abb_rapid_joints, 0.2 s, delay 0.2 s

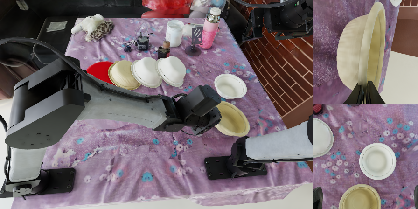R joints -12 77 99 -83 -7 -12, 277 -350 308, 49 2 -87, 2 -100 0, 98. L joints -76 123 82 6 0 -91, 141 -259 83, 20 -79 -57, 15 -56 82, 6. Camera -101 -13 561, 55 -8 -83, -8 -100 5
T_ROB_R: MoveAbsJ [-12.5,77.0,98.6,-83.3,-6.9,-11.8], vmax, fine, tool0;
T_ROB_R: g_MoveTo 98.2;
T_ROB_L: MoveAbsJ [-76.1,122.9,82.1,5.8,-0.1,-90.7], vmax, fine, tool0;
T_ROB_L: g_MoveTo 6.3;

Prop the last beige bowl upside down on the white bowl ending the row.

T_ROB_L: MoveAbsJ [-75.0,117.2,83.5,0.6,-3.1,-80.1], vmax, fine, tool0;
T_ROB_L: g_MoveTo 0.0;
